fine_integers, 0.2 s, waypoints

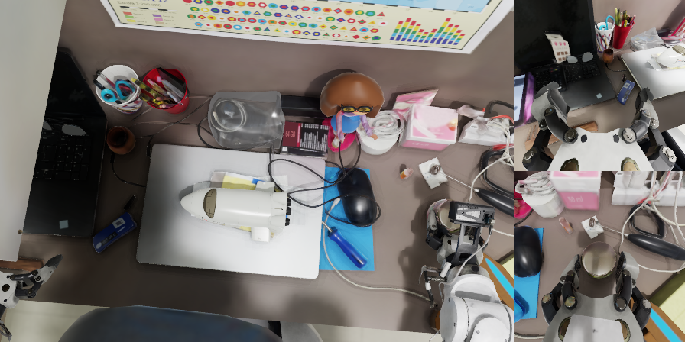R 381 -427 50, 82 -4 -57, -4 -100 0, 69. L 255 351 150, 94 -23 -26, -25 -97 -2, 120. Camera 203 -59 1029, 23 2 -97, 9 -100 0
38074,-42681,4999,27648,-578,14405,6899,25472,35084,15009,23719,-3160,18164,12020

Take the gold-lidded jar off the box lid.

38067,-42595,4974,27687,-470,14413,10780,25472,35084,15009,23719,-3160,18164,12020
